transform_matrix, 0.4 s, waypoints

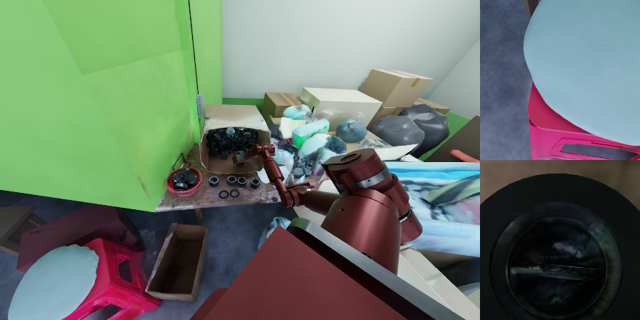R 605 -662 50, 57 -24 -79, -40 -92 -2, 60. L 585 409 31, 74 1 -68, 1 -100 -1, 74. Base. Head -47 43. Camera 103 -55 739, 48 -58 -65, -73 -68 7
right matrix: 0.717 -0.401 0.570 0.605 -0.325 -0.916 -0.235 -0.662 0.617 -0.016 -0.787 0.050; gripper: 0.060
left matrix: 0.676 0.008 0.737 0.585 -0.001 -1.000 0.011 0.409 0.737 -0.008 -0.676 0.031; gripper: 0.074
base: 0.000 0.000 0.000
head: -0.812 0.749

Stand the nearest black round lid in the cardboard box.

right matrix: 0.717 -0.400 0.571 0.606 -0.324 -0.916 -0.236 -0.663 0.617 -0.016 -0.787 0.047; gripper: 0.049
